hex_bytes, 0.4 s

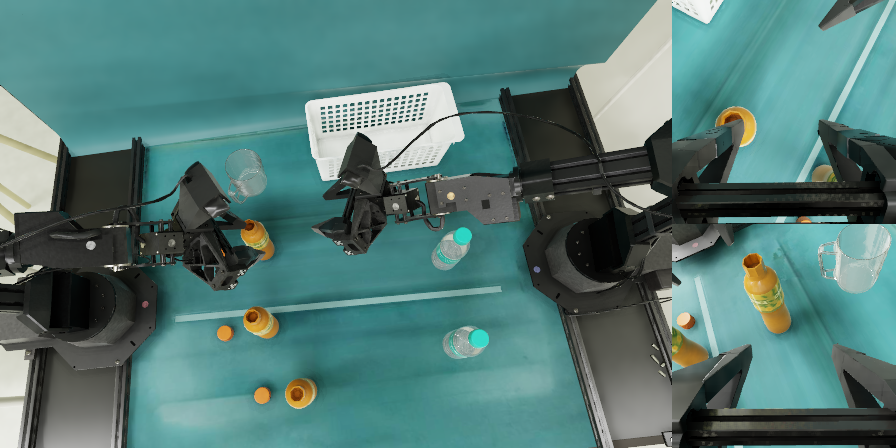R -32 652 259, -81 57 13, 26 16 95, 55. L -150 636 206, 60 75 28, 57 -15 -81, 55. Camera 844, -1 94 34, 100 2 0

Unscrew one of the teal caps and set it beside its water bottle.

79B7F065E64B6E496200193090E98D6FA8F78C0016
